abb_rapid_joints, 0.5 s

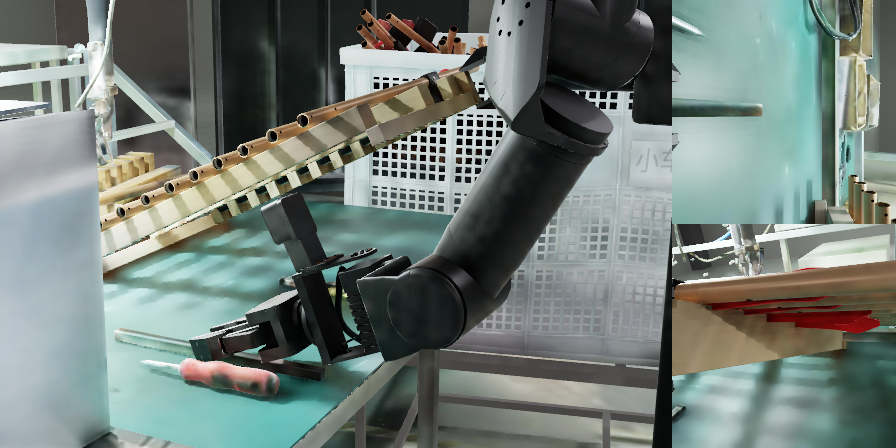R joints 73 -36 32 -151 -84 -26 -5, 163 -105 253, 83 35 -43, -45 -3 -89, 49. L joints 36 40 -17 -75 40 -38 5, 264 419 19, 93 1 -37, 2 -100 0, 31. Camera -338 1277 412, 45 -86 -24, -88 -47 0
T_ROB_R: MoveAbsJ [73.1,-36.4,31.7,-151.4,-83.8,-25.8,-5.2], vmax, fine, tool0;
T_ROB_R: g_MoveTo 49.3;
T_ROB_L: MoveAbsJ [36.4,39.6,-16.8,-75.3,39.9,-38.2,5.2], vmax, fine, tool0;
T_ROB_L: g_MoveTo 31.2;

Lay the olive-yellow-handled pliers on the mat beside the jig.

T_ROB_R: g_MoveTo 5.9;
T_ROB_L: MoveAbsJ [50.4,42.0,-15.0,-83.7,37.0,-44.5,10.8], vmax, fine, tool0;
T_ROB_L: g_MoveTo 31.6;
